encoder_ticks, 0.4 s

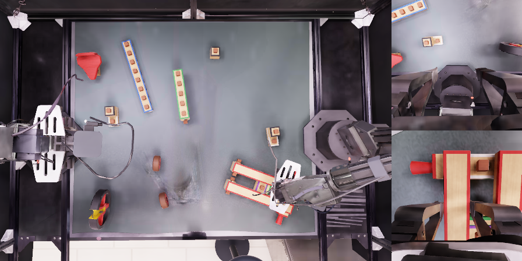R joints 28 -2 45 12 58 -138, -138 -275 38, -9 -22 -97, -93 35 1, 32. L joints -3 -32 23 1 97 -5, -1 282 263, 0 -1 -100, -100 1 0, 54. Camera 0 -1 846, 4 -1 -100, -1 -100 1
2367,2022,2558,2179,2703,479,32,2015,1684,2311,2061,3155,1988,54

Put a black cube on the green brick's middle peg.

2367,2022,2562,2179,2699,477,47,2016,1692,2311,2064,3153,1985,54
